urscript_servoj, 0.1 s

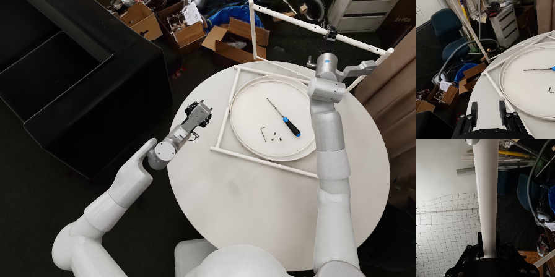R joints 58 25 -16 -67 108 -23 -39, 746 -418 450, 93 -36 -10, -9 3 -100, 16. L joints -56 37 59 -100 -48 33 5, 588 10 303, 76 -57 -31, -65 -69 -32, 34. Camera 128 49 1113, 39 -4 -92, -11 -99 0
servoj([1.0174, 0.4374, -0.2840, -1.1696, 1.8818, -0.3929, -0.6813]) # right
rq_move(198) # right
servoj([-0.9838, 0.6470, 1.0334, -1.7442, -0.8362, 0.5727, 0.0879]) # left
rq_move(132) # left

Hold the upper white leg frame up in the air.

servoj([1.1317, 0.4018, -0.2922, -1.0023, 1.8831, -0.3480, -0.6068]) # right
rq_move(255) # right
servoj([-1.0216, 0.6516, 1.0650, -1.7465, -0.7623, 0.5496, 0.0660]) # left
rq_move(131) # left
